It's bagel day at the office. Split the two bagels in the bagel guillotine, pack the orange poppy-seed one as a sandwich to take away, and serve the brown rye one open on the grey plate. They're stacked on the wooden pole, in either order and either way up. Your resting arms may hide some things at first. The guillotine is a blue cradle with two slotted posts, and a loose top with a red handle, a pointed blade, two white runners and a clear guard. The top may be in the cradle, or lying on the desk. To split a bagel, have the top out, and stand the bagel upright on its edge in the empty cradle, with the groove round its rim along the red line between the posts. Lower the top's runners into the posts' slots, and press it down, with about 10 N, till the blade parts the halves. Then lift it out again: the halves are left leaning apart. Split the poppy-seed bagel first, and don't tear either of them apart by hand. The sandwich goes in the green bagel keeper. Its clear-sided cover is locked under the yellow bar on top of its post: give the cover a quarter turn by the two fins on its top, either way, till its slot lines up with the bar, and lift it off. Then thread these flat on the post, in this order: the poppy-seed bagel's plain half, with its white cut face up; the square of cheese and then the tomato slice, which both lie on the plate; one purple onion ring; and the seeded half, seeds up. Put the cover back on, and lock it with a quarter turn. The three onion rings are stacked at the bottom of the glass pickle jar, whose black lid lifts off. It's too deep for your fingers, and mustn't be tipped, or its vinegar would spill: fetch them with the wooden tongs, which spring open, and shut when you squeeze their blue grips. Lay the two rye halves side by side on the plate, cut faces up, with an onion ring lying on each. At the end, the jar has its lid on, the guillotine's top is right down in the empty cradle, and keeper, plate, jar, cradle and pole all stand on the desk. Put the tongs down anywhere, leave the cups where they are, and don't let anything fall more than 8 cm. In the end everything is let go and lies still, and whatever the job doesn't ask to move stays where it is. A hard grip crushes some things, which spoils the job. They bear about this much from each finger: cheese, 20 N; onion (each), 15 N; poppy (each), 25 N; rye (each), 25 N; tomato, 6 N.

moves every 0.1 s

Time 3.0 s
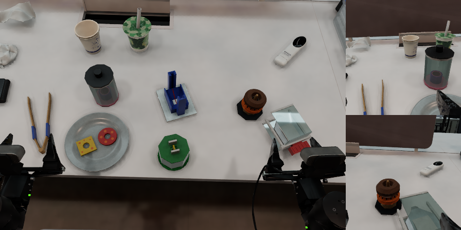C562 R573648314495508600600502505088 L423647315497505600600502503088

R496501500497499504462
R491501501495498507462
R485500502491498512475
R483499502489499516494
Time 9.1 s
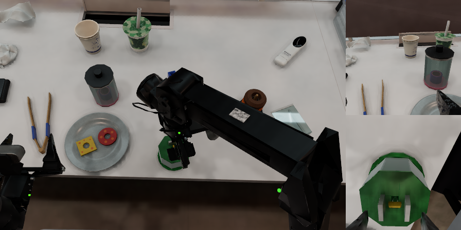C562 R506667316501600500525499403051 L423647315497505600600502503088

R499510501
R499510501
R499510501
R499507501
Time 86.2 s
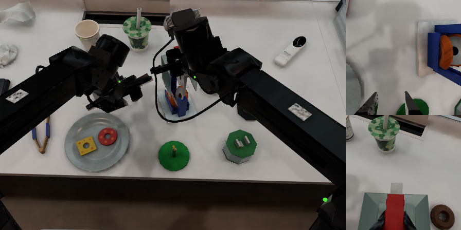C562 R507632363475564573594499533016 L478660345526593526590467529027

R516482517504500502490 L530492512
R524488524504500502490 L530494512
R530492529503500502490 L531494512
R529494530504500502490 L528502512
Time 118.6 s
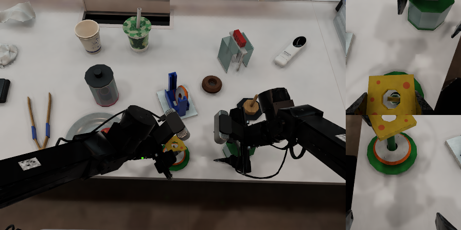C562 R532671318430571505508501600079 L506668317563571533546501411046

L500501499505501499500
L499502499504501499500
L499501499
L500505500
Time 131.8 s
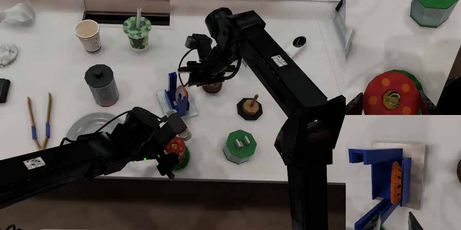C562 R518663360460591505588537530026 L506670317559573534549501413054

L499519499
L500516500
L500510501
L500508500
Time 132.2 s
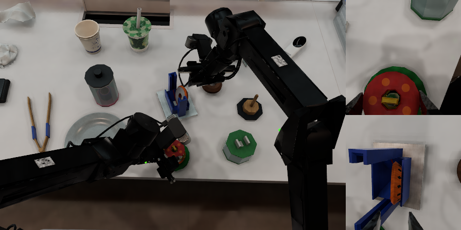C562 R518663360460591505588537530026 L506675317559573534549501413054

L499509500
L499511500
L499511500
L499510500
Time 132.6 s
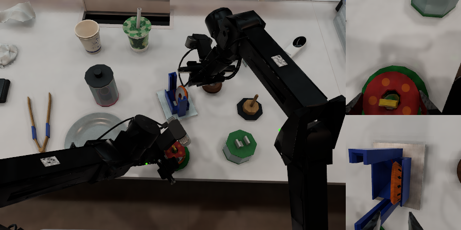C562 R518663360460591505588537530026 L506677317559573534549501413054

L499510499
L499507499
L499504500
L498503500
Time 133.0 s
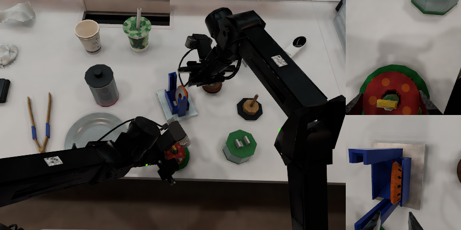C562 R518663360460591505588537530026 L506679317559573534549501413054

L498503499
L499503499
L498503500
L499503500
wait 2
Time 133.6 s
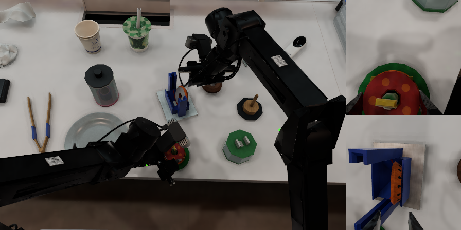C562 R518663360460591505588537530026 L506680317559573534549501413054

hold
hold
R497505500 L500500500500500500528
R495511500 L500500500499500500528
R491519501 L495495497499500500517
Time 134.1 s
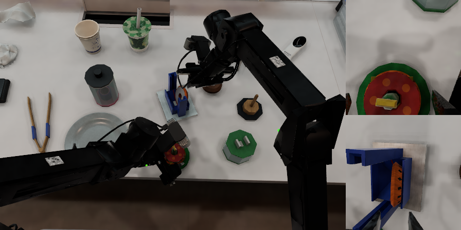C562 R517665360460591505588537530026 L505680317559573534549501413080

R489524503 L491490495
R488527504 L487483494497501501500
R488525503 L485482494495501502500
R492517503 L489487494495502501500
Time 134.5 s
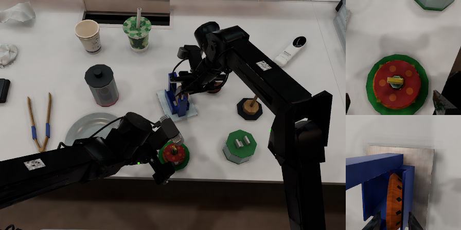C562 R513673360460592505588537530026 L501675316558575532549499413082

R496507503 L494491501492503502500
R499502502 L496493506489503503500
L496494507489503503500
L496499500492503502500
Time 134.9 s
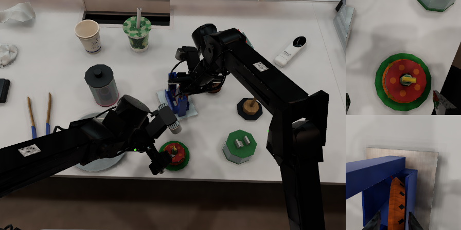C562 R512675361460591505588537530026 L499672319557579523548491412082

L497500499493503502500
L499498502493503502500
L498496504493502502500
L498497503493502501500
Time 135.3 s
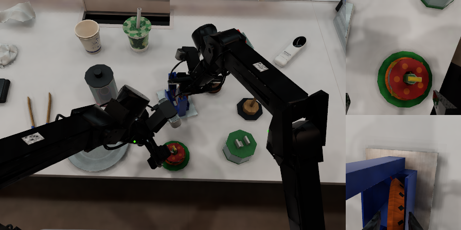C562 R512675361460591505588537530026 L498671321555582516546486412082

L498497502493503501500
L498498500494503501500
L499498498496502501500
L500499497497501500500
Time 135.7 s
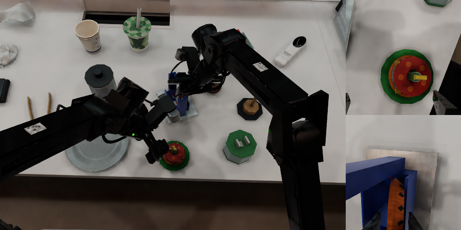C562 R512675361460591505588537530026 L498670322554583511545482412082

L501499497
L501499497
L501499497
L500499498
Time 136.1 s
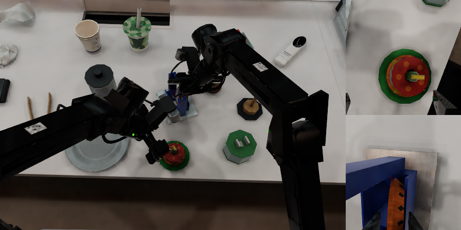C562 R512675361460591505588537530026 L498670322555583510544481412082

hold
hold
hold
hold
R500500500500500500483 L495496503496500499500
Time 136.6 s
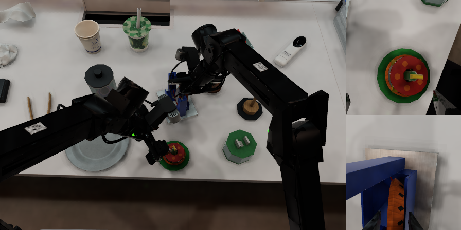C562 R512675361460591505588537530023 L498670321555583509544480413082

R500500500500500500483 L489492507493499498500
R500500500500500500490 L477491507488499497500
L470491503484500497500
R501494500 L467489502481500496500
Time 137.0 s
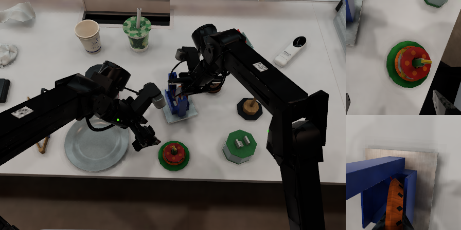C562 R512675361460591505588537530013 L491666325558581500545468417082

R501488500 L467488501480500495500
R502481500500499500506 L475486507480500495500
R504478500 L483484513480501495500
R505477499 L502485516481501495500
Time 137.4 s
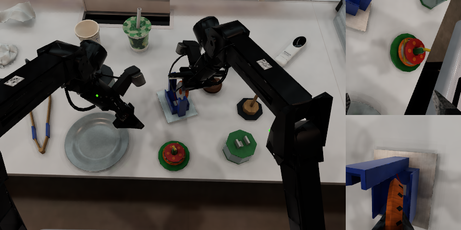C562 R512669361460591506588537531013 L481660332564574482544445429082

R505478498 L516488515480500494500
R505482497502497502500 L527495510480500494500
R507487495505494504500 L531500506479499495500
R513487491509489507500 L520501500485499497500
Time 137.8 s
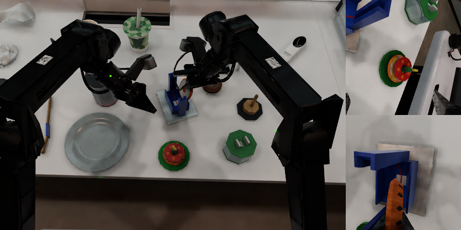C562 R515664359458590506586538535013 L490659338569564467539428443082

R516485491514486510500 L508499496492499499500
R517487490516484511500 L500497497497499499500
R516489490517484511500 L500498498
R515491489517484510500 L500498498
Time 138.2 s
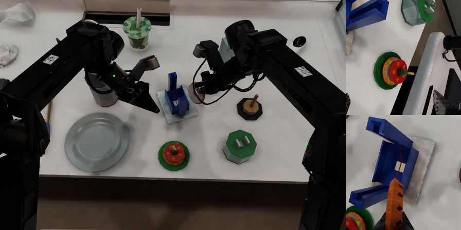C562 R523662354446583511574541554013 L491659337570562465539426446082

R515491488517484510500 L500498498
R515492488518483510500 L500498498
R515493487518483509500 L500498498
R514493485519484509500 L500498499
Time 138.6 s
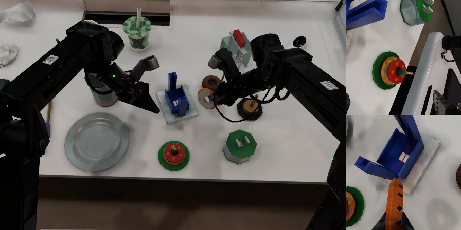C562 R529661350436575515560537571013 L491659337570562465539425446082

R513494484519484509500
R509494483519485509500
R506496481519485509500
R494497482519485509500
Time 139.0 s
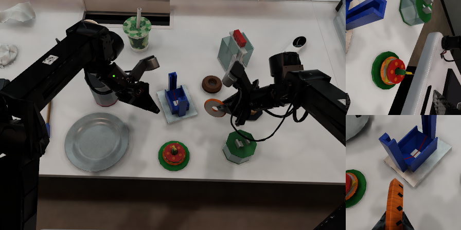C562 R534662342425564518542525588013 L491659337570561465539425447082

R486497484519485508500
R478497490520485508500
R474496494520486508500
R473496497520487508500
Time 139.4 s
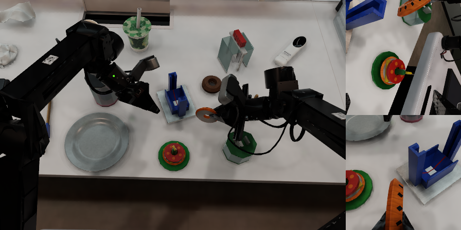C562 R529663338418555518527510596013 L491659337570561465539425447082

R473495498520487508500
R474495499521487508500
R474496499520487508500
R474498499520487508500
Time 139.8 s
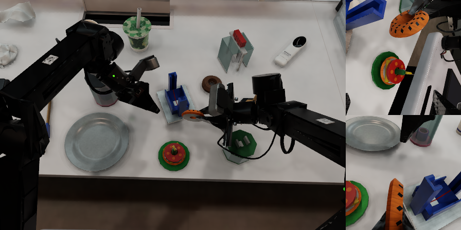C562 R520663337412544517513488598013 L491658337571561465539425447082

R474497499520487508500
R474497499520488507500
R475497499520489507500
R484497498514492505500
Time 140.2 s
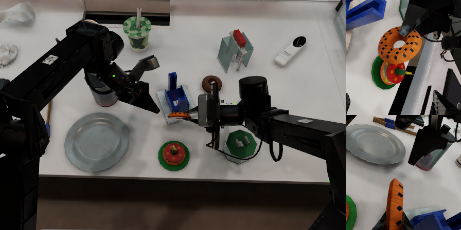C562 R510663336406532513500465594013 L491658337571561465539425447082

R486497498513493504500
R485497497512493504500
R485499497512493504500
R490498497508494503500
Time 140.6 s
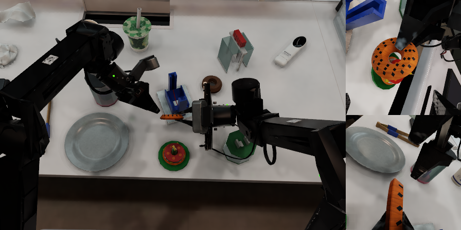C562 R505663336404527510496452588013 L491658337571561465539425447082

R493497497508495503500
R493498495507496503500
R491498494508495503500
R491498494508495503500
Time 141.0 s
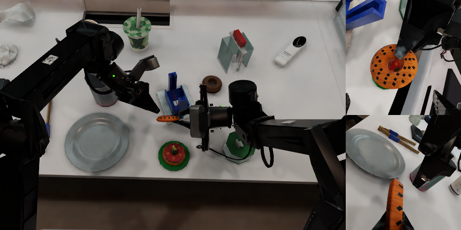C562 R503663334403524509494445584013 L491658337571561465539425447082

R492498495508495503500
R493499496507496503500
R496499497504497502500
R498498498502498501500
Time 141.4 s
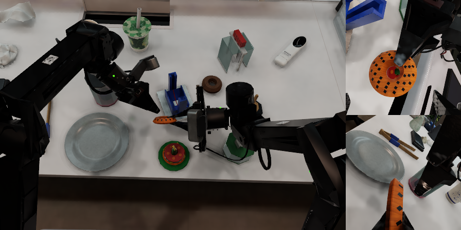C562 R501663333403521507493440580013 L491658337571561465539425447082

R499498498
R499499498
R499499498
R499499498
hold
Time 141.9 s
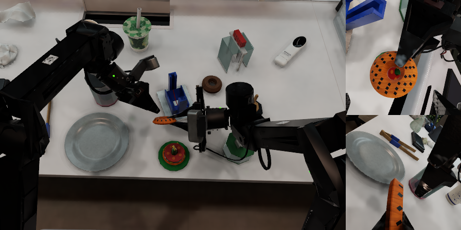C562 R501663333402521506492440580013 L491658337571561465539425447082

hold
hold
hold
L504503498500500501500
L508506497
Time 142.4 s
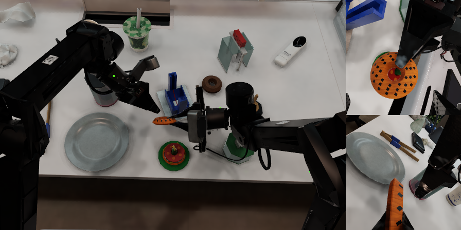C562 R501663333402521506492440579013 L491658337571562465539425447082

L512510495500500502500
L512511494
L511511496
L506507499
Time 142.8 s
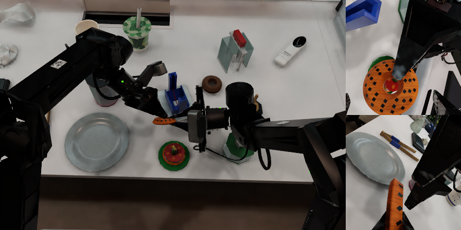C562 R501663333402521506492440579013 L496661335570562464540425447082

L504507499
L504508498
L505508497
L506507497
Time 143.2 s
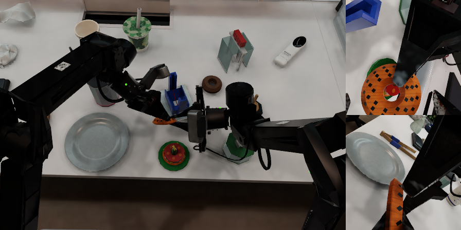C562 R501663333402521506492440579013 L497663334570562464540425447082

L505507497
L505507498
L503506499
L501504500
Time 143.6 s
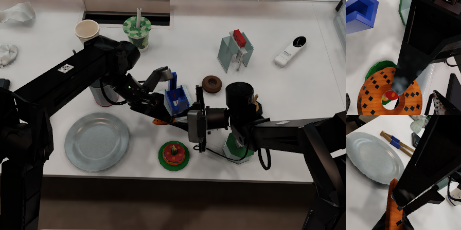C562 R501663333402521506492440579013 L499665333570562465540425447082

L499503500
L499503500
L499503500
L500503500
L499502501
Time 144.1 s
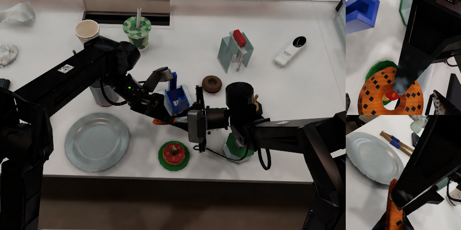C562 R501663333402521506492440579013 L499665333570562465540425447082

hold
L500501500500500502478
L500501500500500501478
L500500500500500501487
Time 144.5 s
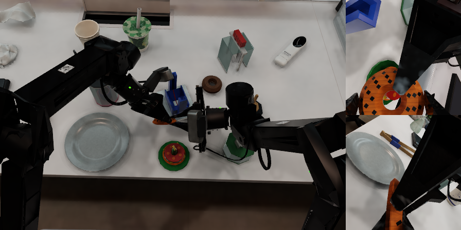C562 R501663333402521506492440579013 L499665333569563465541426447064

hold
hold
hold
L500501500500500500507
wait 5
R500500500500500500521
R500500500500500500521
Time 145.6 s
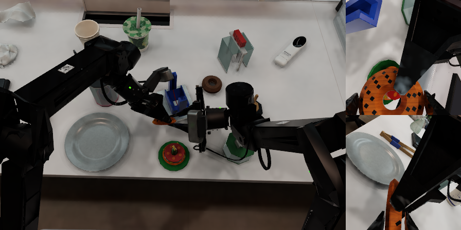C562 R500663333402521506492440579025 L499665333569564465541426447064

R509498499500500500514
R518497499
R529492500497504499500 L496495502
R534489501494508497500 L492491504
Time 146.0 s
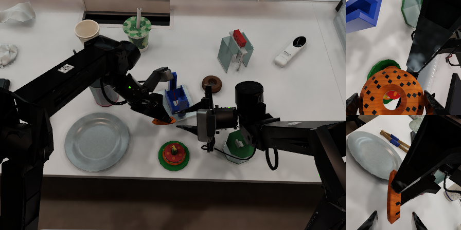C562 R507661333403521508494441581033 L498664333569564465541426447064

R535489507490512496500 L488489507504496502500
R534492513486515495500 L487490508508493504500
R533497519484517494500 L488491511513489506500
R532498523484518494500 L490493514515487506500
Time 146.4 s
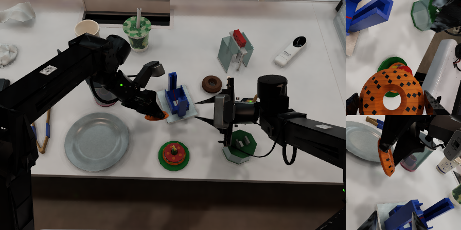C562 R520657339407529521506453588033 L493662336567571478551434444064

R530501526484518495500 L490499516515486507500
R529503527484518495500 L491501517516485508500
R528505529484518495500 L492502517516485508500
R527509529484518495500 L493502518516485507500
